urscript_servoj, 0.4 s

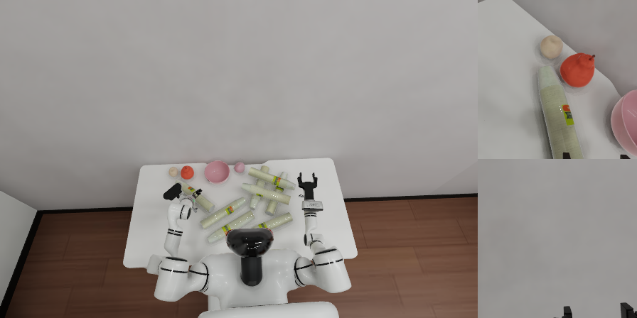R joints 15 120 -104 -25 31 -60 3, 500 -332 195, 99 -8 11, -8 -100 -2, 60. L joints -16 -114 92 96 -14 -71 -53, 448 261 137, 58 -1 -81, 48 -80 35, 60. Camera -124 31 1406, 52 -1 -85, -5 -100 -2
servoj([0.2588, 2.0867, -1.8071, -0.4327, 0.5392, -1.0517, 0.0528]) # right
rq_move(0) # right
servoj([-0.2808, -1.9921, 1.6027, 1.6710, -0.2464, -1.2459, -0.9250]) # left
rq_move(0) # left

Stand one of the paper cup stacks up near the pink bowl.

servoj([-0.4380, -2.0133, 1.6114, 1.6453, -0.2252, -1.5066, -1.1559]) # left
